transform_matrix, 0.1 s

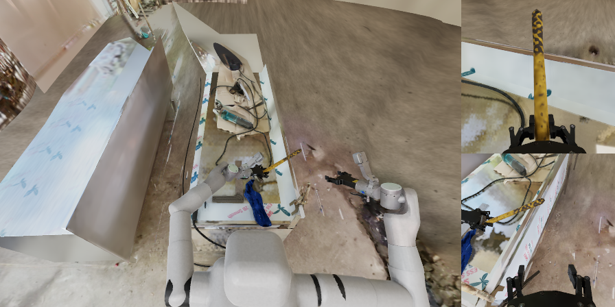R 460 -439 248, 74 32 -60, 37 -93 -4, 70. L 603 -149 74, 34 -84 -42, -93 -38 1, 22. Camera -52 77 1051, 63 -1 -78, -1 -100 1
right matrix: 0.567 0.372 0.735 0.460 0.193 -0.928 0.320 -0.439 0.801 -0.040 -0.597 0.248; gripper: 0.070
left matrix: 0.164 -0.926 0.339 0.603 -0.390 -0.377 -0.840 -0.149 0.906 0.006 -0.423 0.074; gripper: 0.022

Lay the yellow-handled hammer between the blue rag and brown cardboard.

left matrix: 0.157 -0.926 0.342 0.604 -0.380 -0.376 -0.845 -0.149 0.912 0.002 -0.411 0.080; gripper: 0.000
